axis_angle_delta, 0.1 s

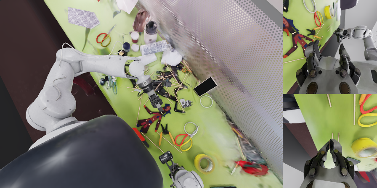R 240 -260 89, -1 6 -100, 100 -8 -2, 1. L 357 61 220, 0 -90 -43, -18 -42 89, 60. Camera 199 7 1028, 14 21 -97, 82 -57 0

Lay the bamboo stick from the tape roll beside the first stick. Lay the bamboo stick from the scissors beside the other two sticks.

right position: -1.7 -1.4 -2.6; rotation: -0.48 -0.22 0.85 4.1; gripper: 0.0
left position: 0.0 0.0 0.0; gripper: 6.0
